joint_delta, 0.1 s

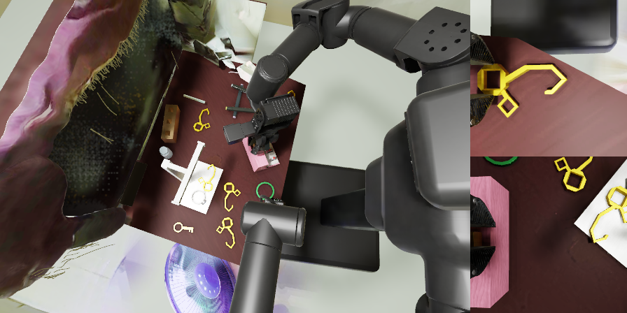R joints -48 -49 59 -119 -144 58 -86, 330 -125 93, 14 8 -99, 48 -88 -1, 22. L joints -85 34 -108 -126 -93 -67 -17, 255 76 16, 1 -13 -99, 100 4 0, 34. Camera 348 126 859, 4 -25 -97, -99 -17 0

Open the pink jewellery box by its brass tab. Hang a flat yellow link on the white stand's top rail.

R478520520533500505498496 L500500500500500500500466
